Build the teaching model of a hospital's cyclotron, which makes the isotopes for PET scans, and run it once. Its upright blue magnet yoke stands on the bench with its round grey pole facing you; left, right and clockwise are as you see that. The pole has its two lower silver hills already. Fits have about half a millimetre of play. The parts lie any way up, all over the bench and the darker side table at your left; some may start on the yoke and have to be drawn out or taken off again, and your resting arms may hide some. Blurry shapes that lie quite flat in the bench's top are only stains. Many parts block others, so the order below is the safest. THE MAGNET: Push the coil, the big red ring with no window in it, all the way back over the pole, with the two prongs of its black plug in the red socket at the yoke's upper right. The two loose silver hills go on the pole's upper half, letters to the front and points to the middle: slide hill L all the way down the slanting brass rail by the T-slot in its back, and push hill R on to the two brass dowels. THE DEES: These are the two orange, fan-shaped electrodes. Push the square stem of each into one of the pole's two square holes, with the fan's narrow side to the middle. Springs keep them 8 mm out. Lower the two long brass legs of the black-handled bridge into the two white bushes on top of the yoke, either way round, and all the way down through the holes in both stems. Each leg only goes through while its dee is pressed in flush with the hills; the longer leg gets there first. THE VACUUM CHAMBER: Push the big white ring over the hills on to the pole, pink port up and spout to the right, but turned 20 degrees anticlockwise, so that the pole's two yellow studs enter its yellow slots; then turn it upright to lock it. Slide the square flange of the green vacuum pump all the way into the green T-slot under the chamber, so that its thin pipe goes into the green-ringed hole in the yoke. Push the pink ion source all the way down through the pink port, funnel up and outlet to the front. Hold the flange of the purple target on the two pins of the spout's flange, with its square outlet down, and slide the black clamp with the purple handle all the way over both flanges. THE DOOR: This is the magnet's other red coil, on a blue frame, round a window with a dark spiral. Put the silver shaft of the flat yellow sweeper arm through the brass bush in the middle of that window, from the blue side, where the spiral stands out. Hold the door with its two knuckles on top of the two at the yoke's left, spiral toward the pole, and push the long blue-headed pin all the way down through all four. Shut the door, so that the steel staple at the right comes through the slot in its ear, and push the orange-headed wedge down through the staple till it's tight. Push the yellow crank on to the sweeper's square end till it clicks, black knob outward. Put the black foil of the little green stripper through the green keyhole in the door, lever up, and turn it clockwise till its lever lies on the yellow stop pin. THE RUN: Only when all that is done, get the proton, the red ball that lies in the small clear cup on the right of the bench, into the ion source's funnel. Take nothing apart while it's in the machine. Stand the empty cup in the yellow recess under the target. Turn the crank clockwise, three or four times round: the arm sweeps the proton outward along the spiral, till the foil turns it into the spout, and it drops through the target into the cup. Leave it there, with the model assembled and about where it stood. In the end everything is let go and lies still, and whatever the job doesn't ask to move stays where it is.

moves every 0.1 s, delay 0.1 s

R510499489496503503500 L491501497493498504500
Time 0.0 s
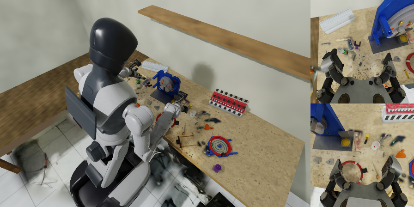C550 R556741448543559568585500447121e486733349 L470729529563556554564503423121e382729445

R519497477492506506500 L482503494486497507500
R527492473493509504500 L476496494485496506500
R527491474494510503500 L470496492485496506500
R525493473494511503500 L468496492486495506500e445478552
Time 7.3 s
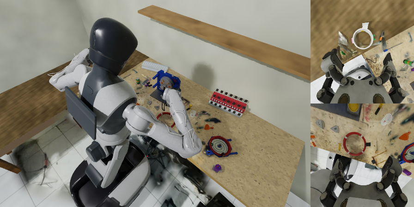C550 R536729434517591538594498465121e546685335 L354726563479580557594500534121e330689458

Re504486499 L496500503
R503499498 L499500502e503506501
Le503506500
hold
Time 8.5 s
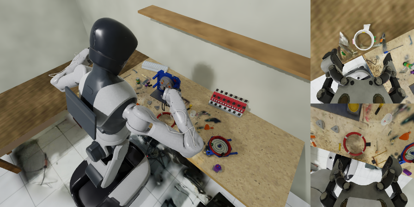C550 R537730433516592536594498465116e547682335 L353726564478579557593500537121e331691459

R511530502489499504469
R510531503491499503483
R510533501491499503477e505500517
R509533501491499504484e505497518
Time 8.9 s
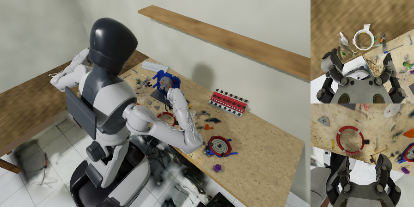C550 R541742434511597522594497467078e548685342 L353726564478579557593500537121e331691459

R512531500491499502480
R511532501492499502487
R505520501496500502493
R503518500496500501500
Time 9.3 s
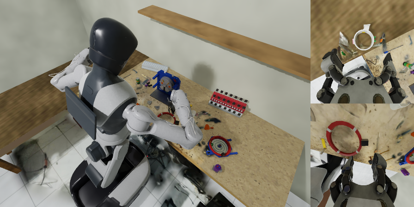C550 R545754434507599512595497468056e549686349 L353726564478579557593500537121e331691459

R503520500495499501500e503496513
R503522500495499502500e504494514
R505511501
R503508501498500500500
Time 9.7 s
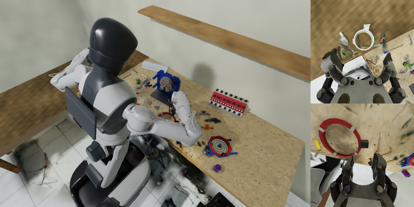C550 R546762434505600506595497469055e550686353 L353726564478579557593500537121e331691459

R501510501
R501511500498500501500
R501510499e503493508
R501509500498500501500e504491509
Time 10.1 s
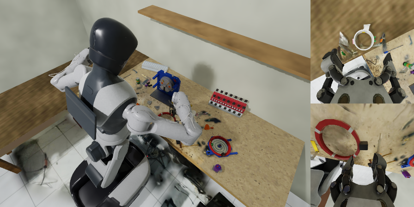C550 R546765434504600504595497469055e550686355 L353726564478579557593500537121e331691459

R504506500
R502506501498499500500
R501507500
R501505501
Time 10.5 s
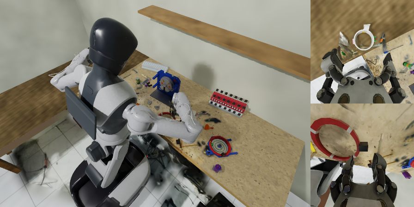C550 R547768434504600501595497469055e551684357 L353726564478579557593500537121e331691459

R500502500e501496503
Re501496503
hold
hold
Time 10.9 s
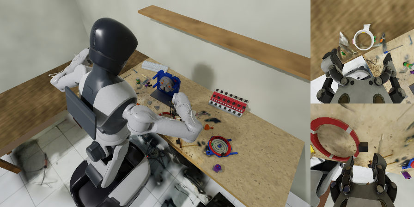C550 R547769434504600501595497470055e551684358 L353726564478579557593500537121e331691459

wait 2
R500508500
R500516500
R500520498
R500518498
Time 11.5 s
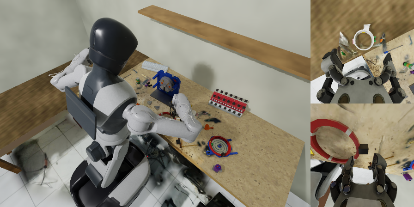C550 R547772434504600502595497469055e551685359 L353726564478579557593500537121e331691459

R500514498
R500508499
R500507499
R501507500e501497505
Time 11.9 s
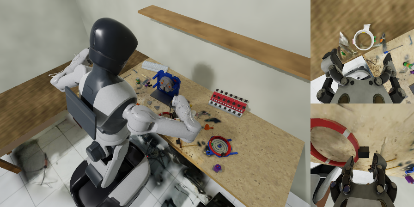C550 R547777434504600501595497469055e550687360 L353726564478579557593500537121e331691459

R500509499e501497505
R502507500
R501507500
R500506500
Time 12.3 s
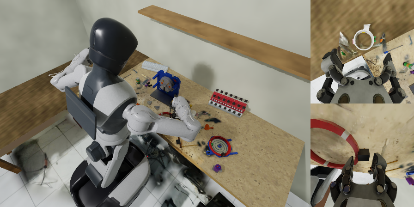C550 R548780434504600501595497470055e550686361 L353726564478579557593500537121e331691459

R500504499499500500460
R500502499500500499460
R500501499500500500460
R500501499500500500466
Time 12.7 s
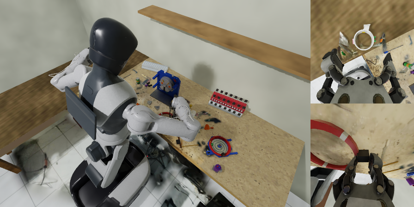C550 R548781434504600501595496469035e550687361 L353726564478579557593500537121e331691459

R500501499500500500466
R500501499500500500466
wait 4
R500487499 L511502496500504493500
R500472499 L522505492500508487500
R501463504502499497490 L528505489501508487494
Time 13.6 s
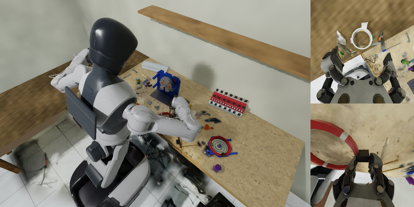C550 R547778432504600500595496470035e550686360 L356727563485581557594494532121e332693457

R502461506505498495490 L532505488501507489494
R498463510508495492490 L534506487500506490494
R496464513511494489490 L534507487500506491500
R490467517512493488490 L534506487500506492500
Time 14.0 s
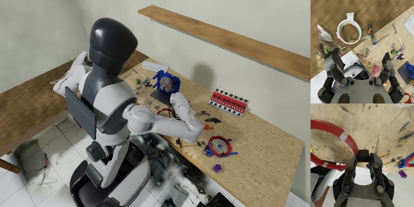C550 R547764435513599508596490473035e552680356 L368730558504581558595479523114e335700451

R488469517511493488490 L534507487500506492500
R485472520511493488490 L535507487500506492500
R484473523512493487490 L534507486500505492500
R482475524512492488490 L534506486500505492500
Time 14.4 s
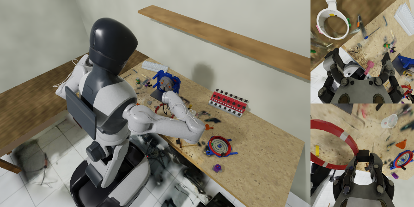C550 R543753441529592525595476478035e552678354 L382733552518580557594468515113e338705448

R480477525511492488490 L534507486500505493500
R480478526511493488490 L535507487500506493495e515516492
R478479527512492488490 L535506486500506492495e516516491
R478481527512492488490 L534506487500505492500
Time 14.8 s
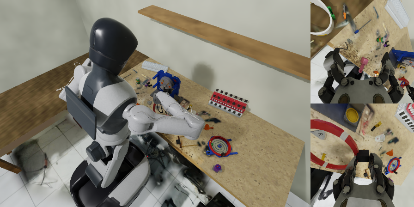C550 R536744451542580543591462482035e553677360 L395736547530578555591459508111e343710444

R477483527511493488490 L534506486500505493500
R478484528512493488490e495516523 L535506486500505493500
R477484529513492488490e491528517 L535507486500505493500
R477489526512493489490 L534507486500505493500
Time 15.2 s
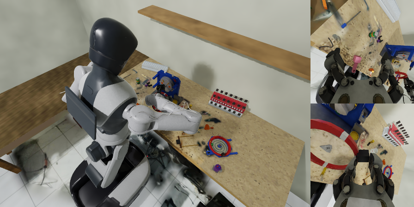C550 R529737462552561560583448482035e551680369 L409739542542574553587450502109e348714441

R479491526511493489490 L534506486500505493500
R482492526512494488490 L534506486499505493495
R484492526513494488490e486528511 L535506486499505493495
R487495525512494489490 L535507486500505493495e517510492
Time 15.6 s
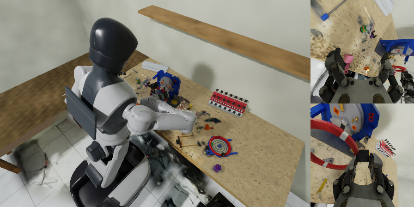C550 R522733472555538574574436478035e547690375 L422742536552569550581442496106e352717438

R491495525512495489490 L534508486500505493500e518510491
R496496525513496488490e484527501 L533507486499504493500
R500498525513496488490e483529497 L533507487499504493500
R512502522512499490490 L534507486500505493500
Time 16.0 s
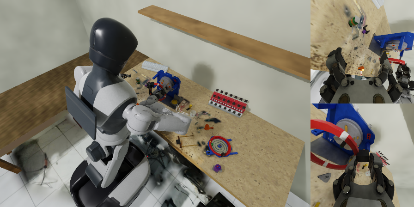C550 R520730483553513584564429471035e542700377 L436745531562564546575434491103e359721435

R521501522511500492490 L533507486500505493500
R526500522506504497490 L533507486499505493500
R529501521502508502490e485516506 L533508486499504493500
R515495515502504501490e486517500 L533507486500504493500
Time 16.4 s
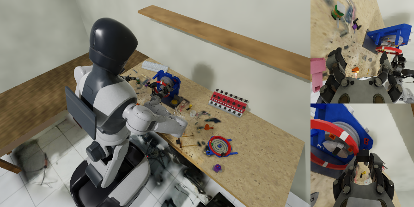C550 R528732492556500583557427462035e537707377 L449748525571557541567427485103e364723433

R505498504 L533507486500505493500
L533508486499505493500
R500497501e491511494 L533508486499505493500
R500496502e488514491 L533507486499505493500
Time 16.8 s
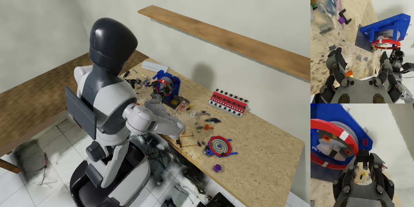C550 R531732494557500582556427460035e533711376 L463751520579549536558421481103e369725432

L533507486499505493500
R500498501 L533507486500505492500
R500498500e488513491 L533507487500506492500
Re484517489 L533507487499506492500
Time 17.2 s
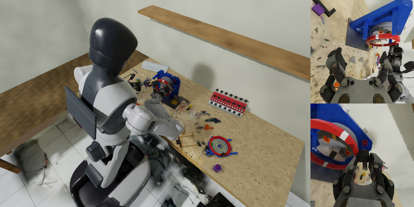C550 R531731494557499582556428460035e531714375 L476754514587540530547415476103e375727433

R501502499 L532506488499505492500e521505502
L520505492499503495500e515503500
R501498500 L516504493499503496500
Re485514491 L518503493500504495500
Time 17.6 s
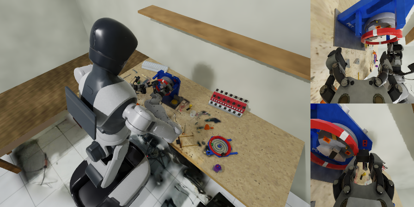C550 R531731494558499582557428460035e528717373 L487756510592532523537411474103e382729434

Re483515491 L518504493500504495500
R500503498 L513503495500503496500
L510502496499503495500
L509501497499503495500
